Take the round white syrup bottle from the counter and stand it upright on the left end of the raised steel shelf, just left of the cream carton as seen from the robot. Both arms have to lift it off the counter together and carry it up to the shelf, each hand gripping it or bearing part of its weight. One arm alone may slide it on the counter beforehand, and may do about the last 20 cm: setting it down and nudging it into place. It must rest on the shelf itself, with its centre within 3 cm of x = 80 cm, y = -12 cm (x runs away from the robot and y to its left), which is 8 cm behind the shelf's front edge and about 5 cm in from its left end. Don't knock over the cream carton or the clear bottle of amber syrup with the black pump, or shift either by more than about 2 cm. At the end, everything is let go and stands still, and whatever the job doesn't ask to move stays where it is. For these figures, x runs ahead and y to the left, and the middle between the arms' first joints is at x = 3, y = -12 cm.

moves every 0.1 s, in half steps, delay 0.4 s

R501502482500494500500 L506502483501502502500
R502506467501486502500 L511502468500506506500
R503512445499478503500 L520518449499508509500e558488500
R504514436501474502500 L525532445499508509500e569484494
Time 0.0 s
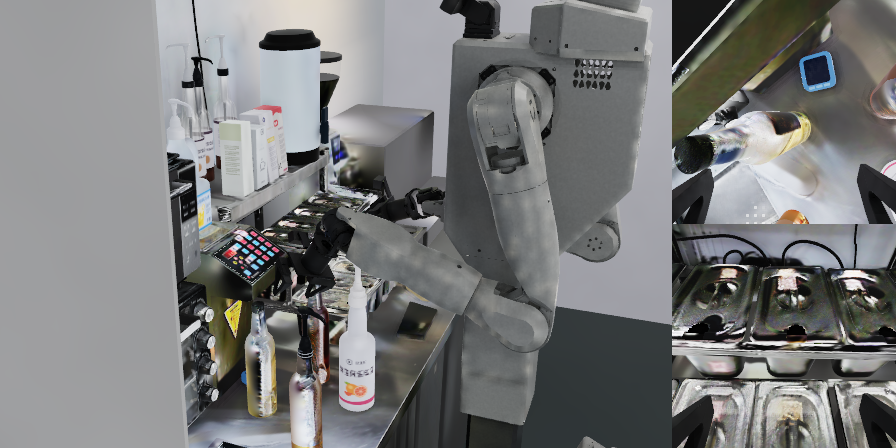C520 R515691780414536536538497593089e661681715 L473697667450584521579534551088e598689624

R504510457501482502500 L521526468
R503508455501482502500 L527534481503506503500
R503508445501476502500 L520540470503506507500
R503510445501476502500 L519538466503504507500e544482459
R506512446501476502500 L541542473506504504500e560472452
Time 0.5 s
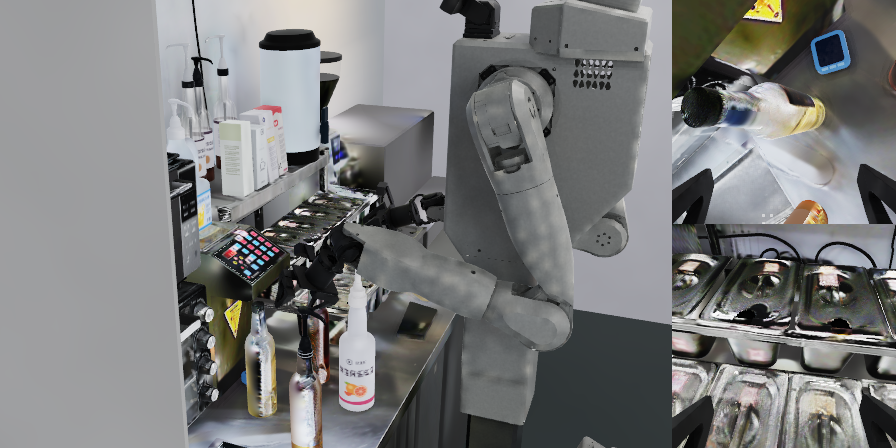C520 R515693768409535523524498597089e667679718 L476701656446582522579539548088e606687622

R506512439500472504500 L549530478512508508500
R504512446501476502500 L541520473509504507500
R505514448500478500500 L553514481514502503500e563464470
R504514440499474503500 L560506489519506505500e570456459
R502510447501476502500 L548498485515506505500
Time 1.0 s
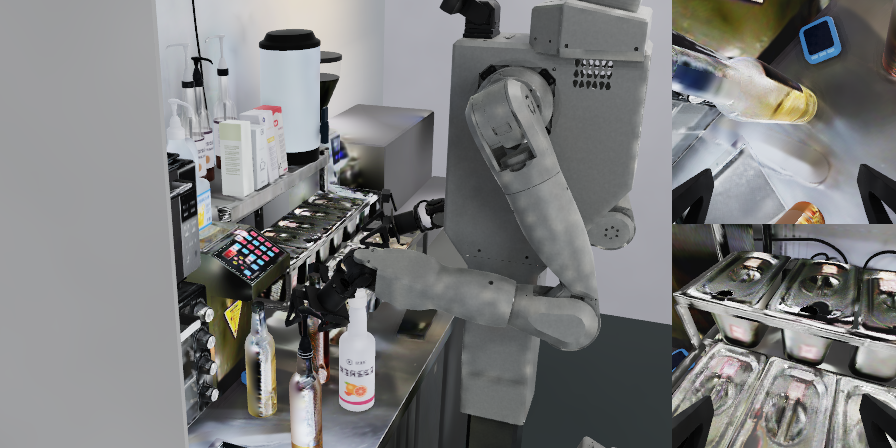C520 R516694754405531505504499600089e672676724 L481710650443577529579542545088e618682615

R503514454501476502500 L552510474513504501500
R500510442502472504500 L557510481520506501500e555458471
R501510454501478502500 L546506490518504501500e542464470
R499506451500476504500 L553520487517504500500
R498508442500472504500 L552526490522504502500
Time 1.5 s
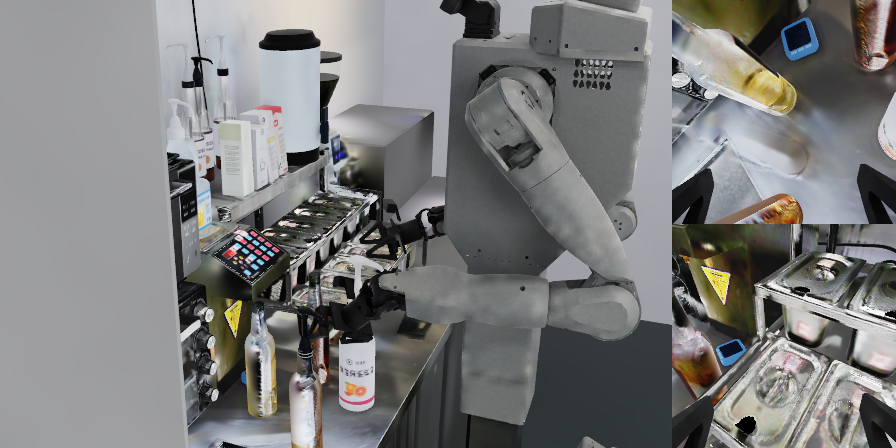C520 R517697738406529482481500598089e675675731 L495714643442571540580538547088e634672607

R499510455501478502500 L541520494520502501500
R497506456502478504500 L541530505522498500500
R500508446500472504500 L543534515529498503500e528476506
R499508455499476503500 L535530512525496503500e521480498
R496508458499478503500 L538536513522496502500
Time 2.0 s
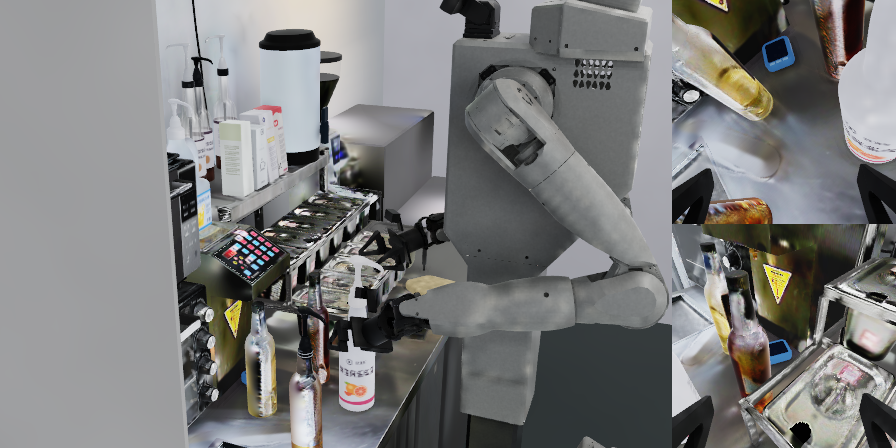C520 R518699723411526462461501592089e675675738 L505717641443562554581532549088e643665604

R498508447500472504500 L533534517526494507500
R495506457500476504500 L524526516523494504500
R495504461500478504500 L526528522524492501500e506494500
R497508450499472503500 L523522525529492508500e504496494
R496508458501478502500 L520524513519496505500
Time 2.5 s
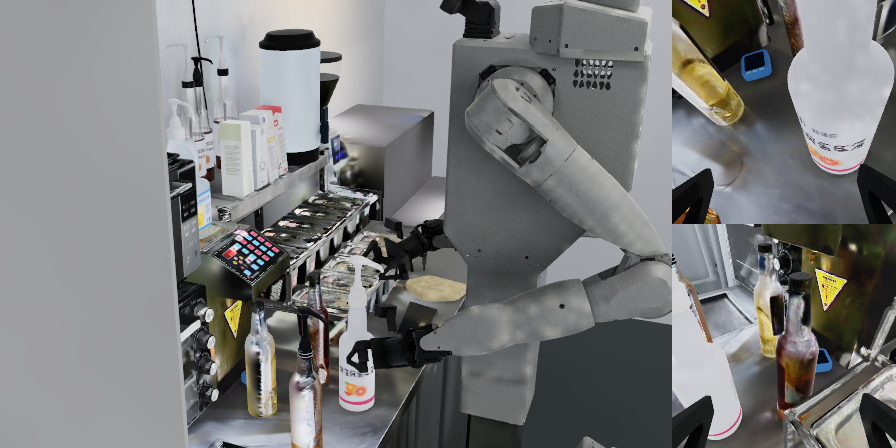C520 R519701710421523444442501582089e671676743 L515725644441548564580523556088e649661605

R493504466500480504500 L519526505518494501500
R493504466500480504500 L512512513522490506500
R496508458499478503500 L515514516522490506500e496500491
R492500480501488502500 L510512513513494501500e495498476
R492500486501490502500 L506504509512498502500
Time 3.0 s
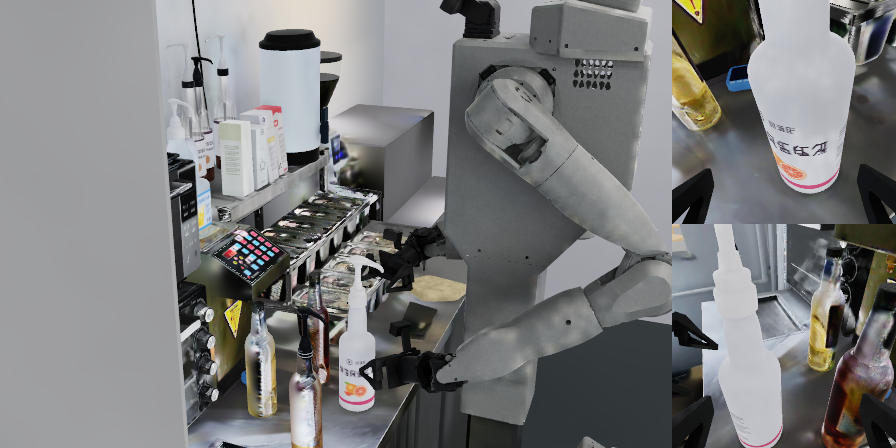C520 R520703696434520427426501567089e663679748 L521733649437533570576513563088e650660606

R495502483498488501500 L496500495509496507500
R495502483498488501500 L502506506510494504500
R492500486501492502500 L505506511510496503500e494502485
R493498488501494502500 L500498511510496504500e492502480
R495500487499492503500 L499498507508498503500
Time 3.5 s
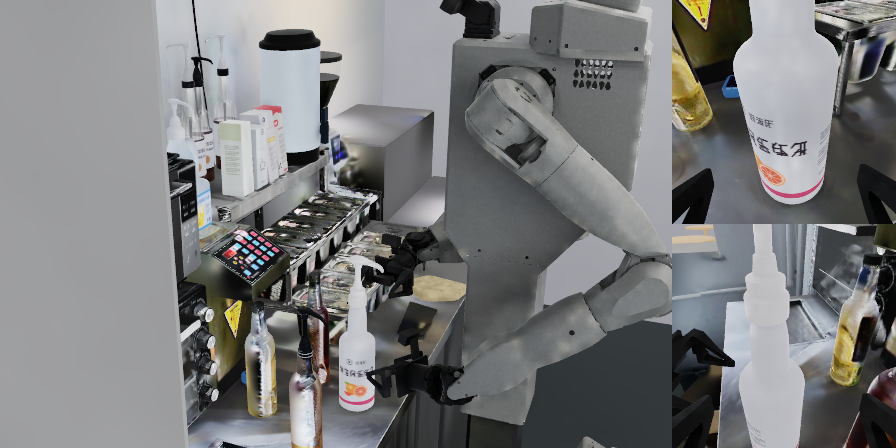C520 R521705688446519418417501555089e658681750 L525736650432522570572505569088e649660604

R495500487498492501500 L496500495508496503500
R494500490500494500500 L497500503508496503500
R493498492 L496498506505498502500
R495498498 L494494507e493502488
R494500502 L493492505e495502487
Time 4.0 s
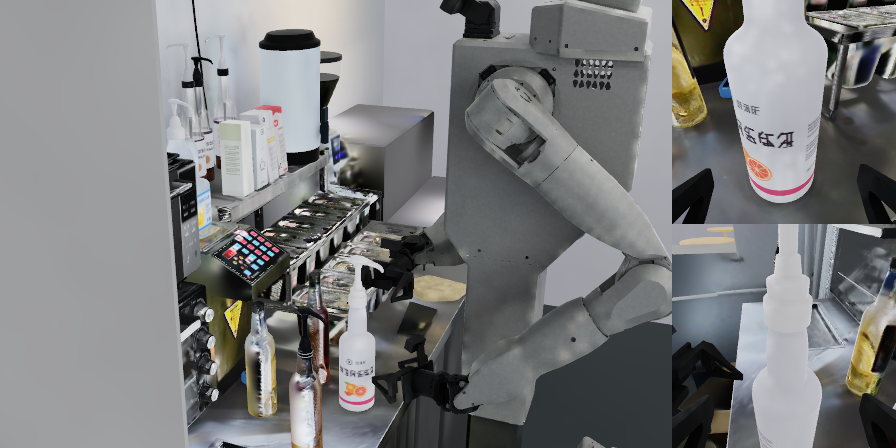C520 R521705684451518415413501550089e654683750 L528738652430517570571501570088e649660602

R494500502 L494492502
R494500502 L492492497
R494500502 L494492500
R496500502 L496494502
L496496502
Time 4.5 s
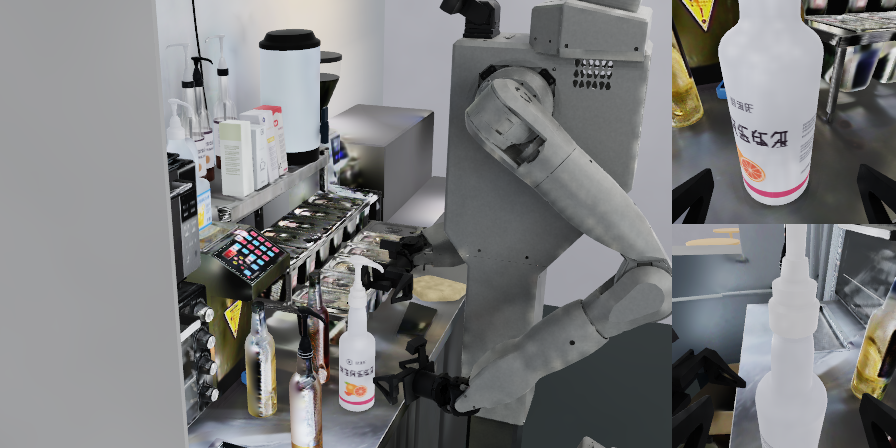C520 R521705682453517414412500548089e653683750 L528739653430515570571500571088e648660601

L496496502
L496498502
hold
hold
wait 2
R487502488 L481500508
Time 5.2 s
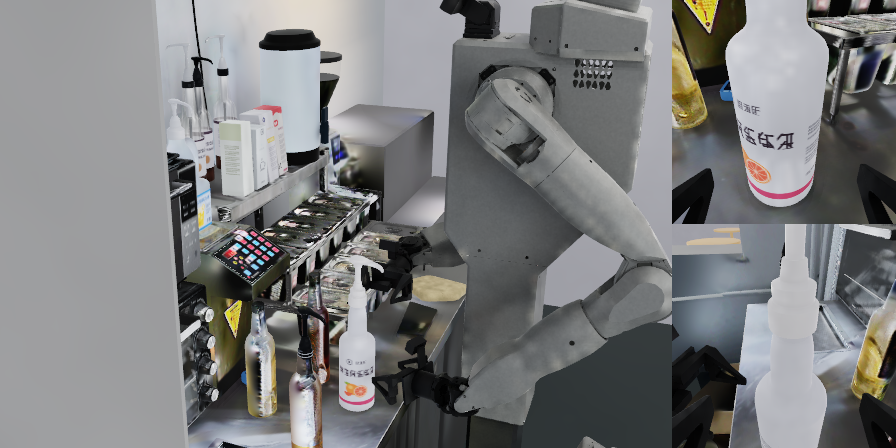C520 R521705682453517413412500548089e652683749 L527738653430515570570500571088e647661601

R473504476 L463502515
R464504459498498501489 L448504532
R467502451499498503489 L447506541
R478502466501500502493 L468508532
R483502474500502500484 L476508527e477516496
R486504476500502500484 L477508522e477514490
R484506476500502500492 L481512523
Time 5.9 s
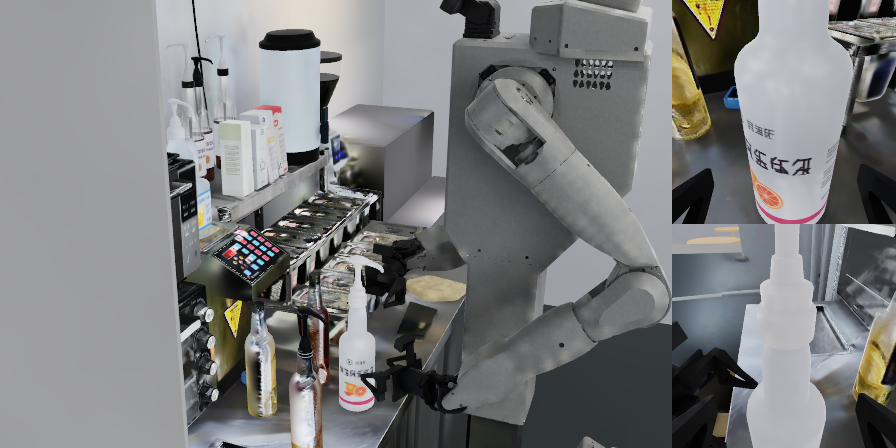C520 R516706677454518413412500547081e648685747 L520738656429514569570501571088e644664603

R487500477 L481510516
R491500484 L484506513
R492502490 L489504509
R492502490 L490506508e487506488
R491502489 L489506509e484506487
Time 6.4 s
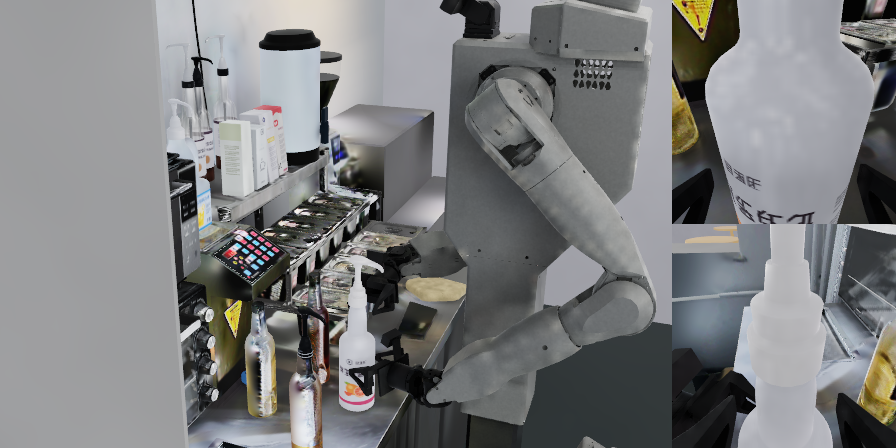C520 R513707670454518413412500547061e644687742 L514739663429513570570500571088e639669604

R492502486 L486506508
R493502488 L485506506
R494500490 L489508505
R496500495500500500461 L494506500500498500478
R497500499500500500460 L497504499500498500478
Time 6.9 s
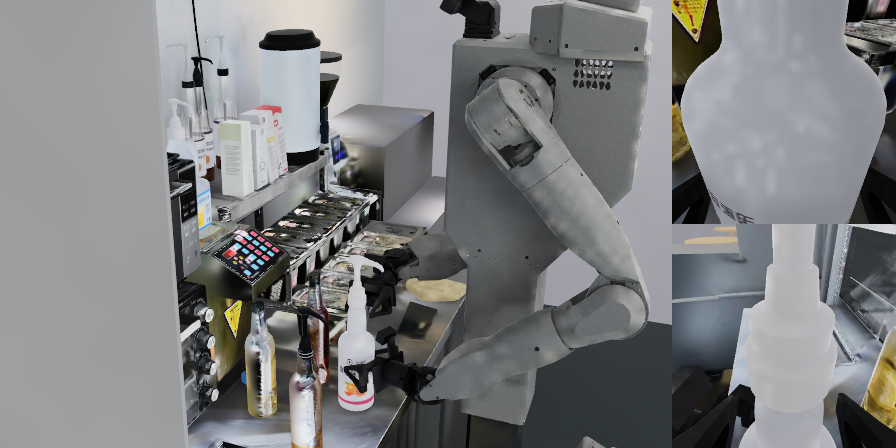C520 R511708667454517413412500547061e642688740 L511739667429513570570500571088e636670604

R498500501500500500474 L498506494499498498483
R502500499500500500481 L498506494499498498484
R502500499500500500482 L498504494499498498484
R502500499500500500482 L498504494
L498504494
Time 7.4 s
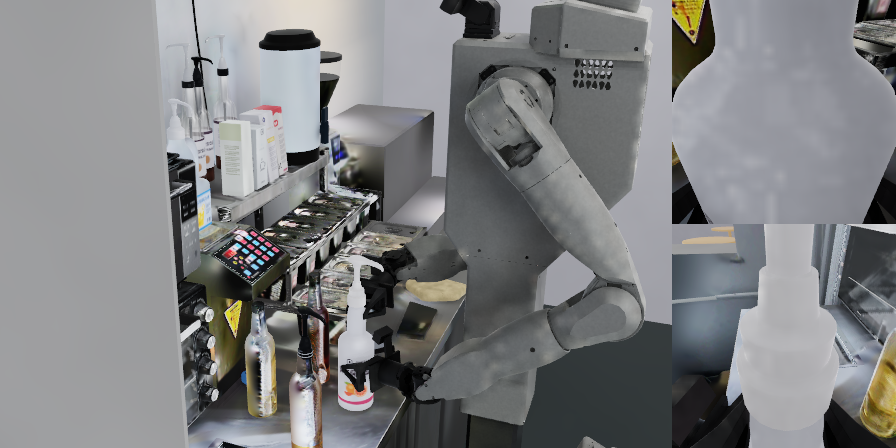C520 R509708666453517414412500548041e640688739 L510740668430513570571500571083e634671604

L498504494
L498504496
L498504496
L498504496
L498504496
L498504496
L498504496
L498502496
L498504496
L498504496
L498502496
L498504496
R500484500 L499488498
R498468501 L500470500
R496440500 L496440500
R493410499 L486406502502498506490
R482378499494498507490 L473374502504498509490
R472362501494498507490 L465360505506498509490
R463352500494498507490 L457348505506498509490
R462350496494498507490 L456348503506498509490
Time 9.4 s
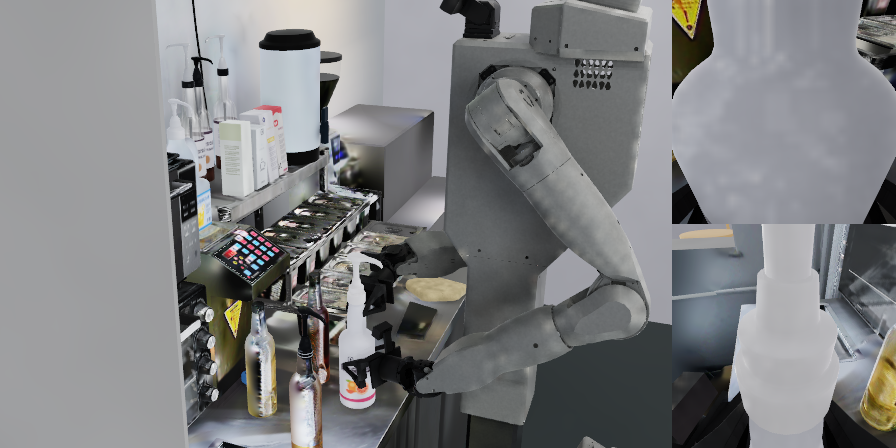C520 R509705666453522414412502548040e640688739 L511736668431518570571499571083e637670603

R462352498494498507490 L457350505506498509490
R463354500494498507490 L455352505506498509490
R462354502494498507490 L454354508506500509490
R460352503494498507490 L453352511506500509490
R457350511494498507490 L449350518506498509490e468530522
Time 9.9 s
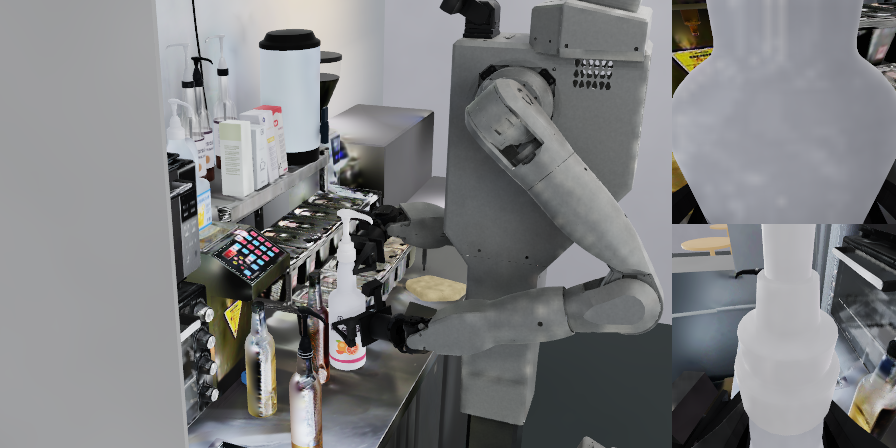C520 R502675666454522414412502548040e628690739 L503707668430518569570499571083e640666599

R459352517495498509490 L449350523506498509490e457538533
R457356526495498509490 L447354534506498510490
R455360533495498509490 L445358540506498510490
R452366541494498507490 L442364547506498510490
R450368548495498509490 L439366553505498511490
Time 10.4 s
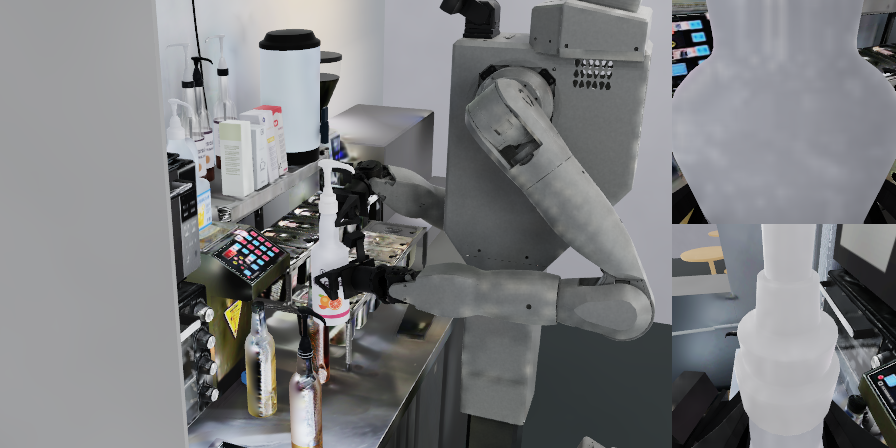C520 R492650668453522414412503548040e610690738 L494681670431519569571499571083e634670599

R449374555497498508490 L439372562505498511490
R448376562497498508490 L436372567502498510490e366554569
R444378570495498509490 L434374576502500510490e352548582
R441380578495500509490 L429374585503500507490e339542591
R447398576497502510490e423442559 L432390588502502506490e345530591
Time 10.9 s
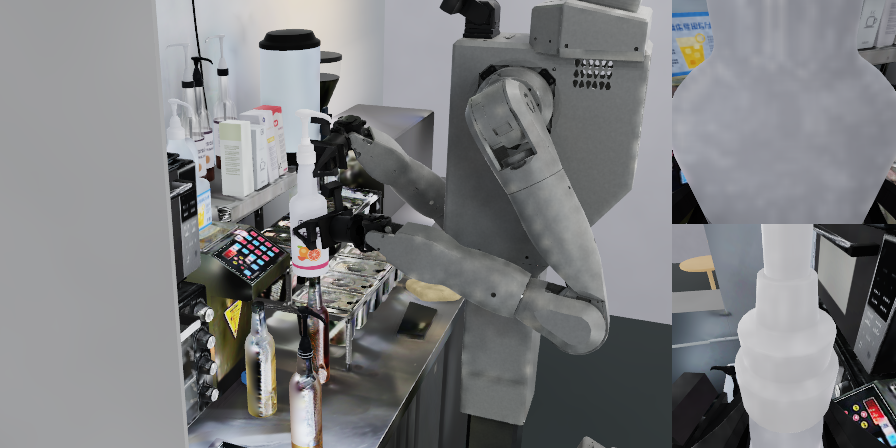C520 R480625678453522414412503548040e586684742 L482656680430518569570498571083e616681607

R450412572498504512490e439446562 L434400587502502506490e352522588
R453426571498504512490 L435412589e360512585
R466444555498504512490 L449430570e391506566
R465450553498504512490 L447440567e402500561
R460454555499502509490 L446450565500500506490e412496560
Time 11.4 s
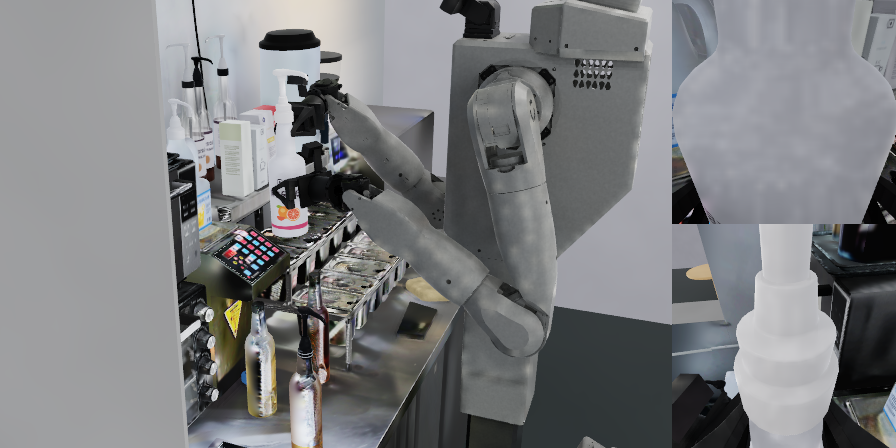C520 R468606692456521413411505546040e566673752 L469638693429515568569500572083e592689620

R455460555e469454551 L445456561501498508490
R473466535498498505490e479464545 L462464539502496510490
R475472538498498505490 L464470538502496510490
R467480541498496505490 L458476545501496508490
R455482555 L448478558503498507490
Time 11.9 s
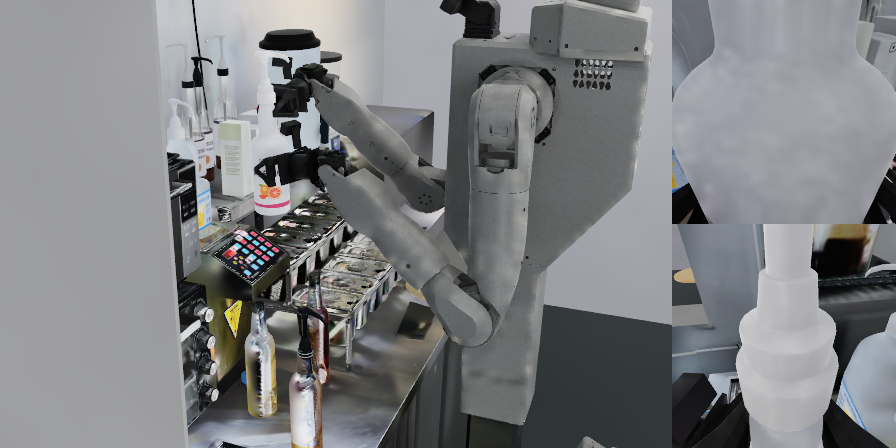C520 R455599708453520414413503549040e558665762 L457630710431518570571498571083e570690634

R471476540 L463472543504498509490e454490521
R473476539 L465474540504498509490e456490514
R465482542498498505490e486466534 L457478543502498510490
R455488555e483460539 L447484556502500510490
R472482544 L465478542502500510490
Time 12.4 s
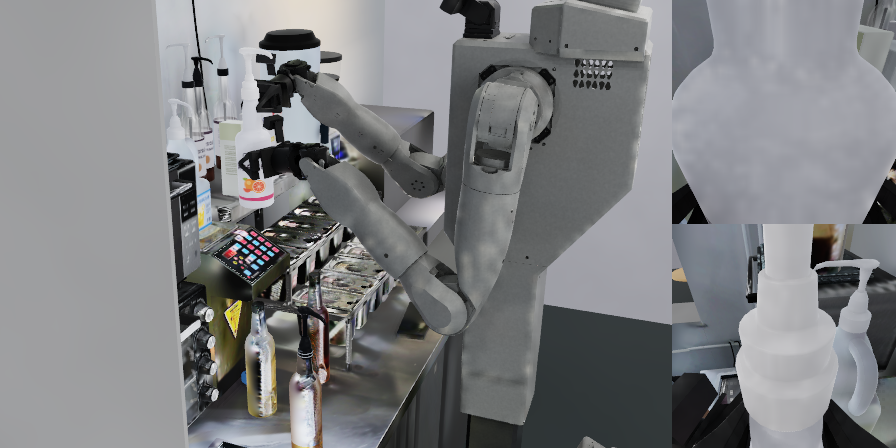C520 R446599719453520414413502549040e554658770 L447631721431518570570497571083e560688643

R473478541495498504490 L465478540504498509490
R465480542496496506490 L457478543505498511490
R455486555495498504490 L449484555504498509490e450480520
R474478537495498504490 L468476539504498509490e459486506
R473476535495498504490 L467474535503500512490
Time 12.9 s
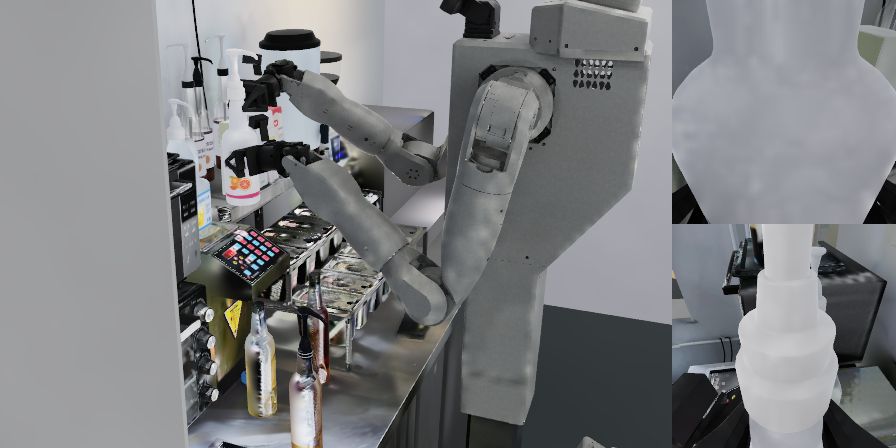C520 R437601728452521415413502549040e552652776 L438633730430519569570498571083e552686647

R463480537496496506490 L455476538503498512490
R460482544497496503490 L454480547504500509490
R464476545497498503490 L456476546504500509490
R468468537496498506490 L457468539505500511490e453476513
R475466528496496506490 L466466529505500511490e455480501
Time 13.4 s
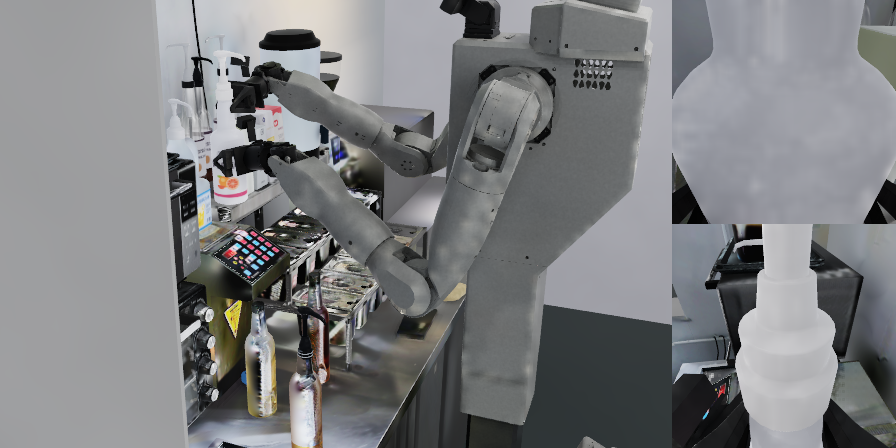C520 R428604738452520414413502549040e548646778 L429636740430518569570498572083e544682651

R480478515496496506490 L474474515505500511490
R487486505496496506490 L479484506505500511490
R491490506495498504490 L486488508506500509490
R497484503495498504490 L494482507506500509490
R503484501495498504490 L497482503504500509490e484498481
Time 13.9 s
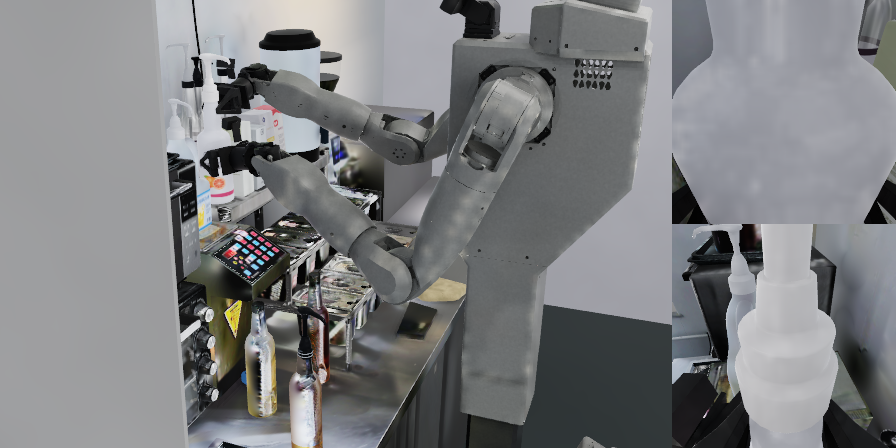C520 R418607748452521415413502549040e543639779 L419639750430519569570498572083e536678656

R504490500495498504490 L498488501503500507490e483500474
R503496501 L497492499503502507490
R503500501 L499498498503502507490
R503504501 L501502502502502506490
R503504501 L503504501
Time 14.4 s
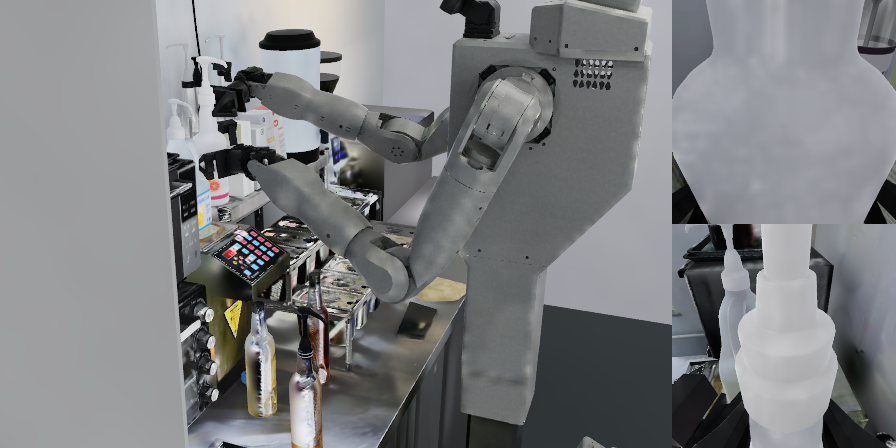C520 R416609749453520414413501548040e542638778 L417641751429517568569499572083e534678654

hold
R504500498
R504500498 L501494502
L501494502
R504500498 L501496502
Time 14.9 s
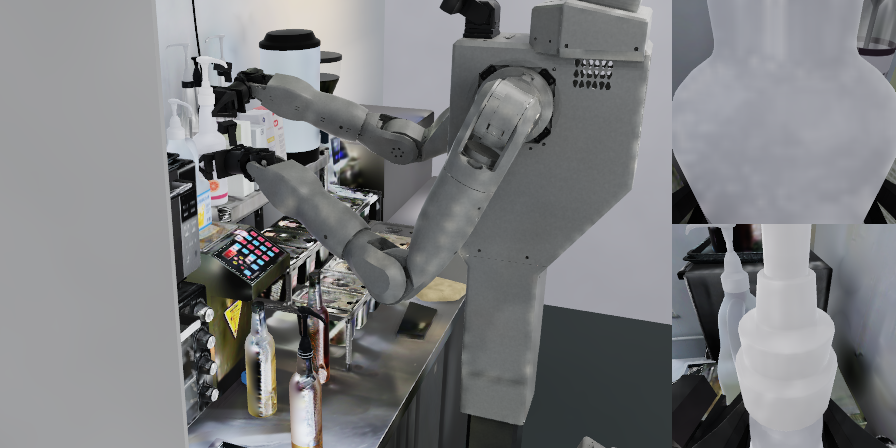C520 R416609749452519414413500549040e542638778 L416641751429515569569499572083e533677652

R504500498 L503496501
R504500498 L503496501
R504500498 L503496501
R504500498
R504500498
